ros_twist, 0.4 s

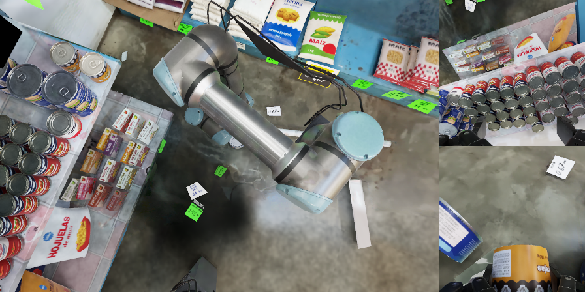R 379 -306 31, -15 -45 -88, -95 31 0, 66. L 373 367 918, 47 1 -88, -1 100 0, 87. Camera 153 -4 1340, 11 -13 -99, -77 -64 0

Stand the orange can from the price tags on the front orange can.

right_twist: {linear: {x: 0.001, y: 0.000, z: 0.060}, angular: {x: 0.00, y: 0.00, z: 0.00}}
right_gripper: {position: 0.026}
left_twist: {linear: {x: 0.000, y: 0.000, z: 0.000}, angular: {x: 0.00, y: 0.00, z: 0.00}}
left_gripper: {position: 0.088}
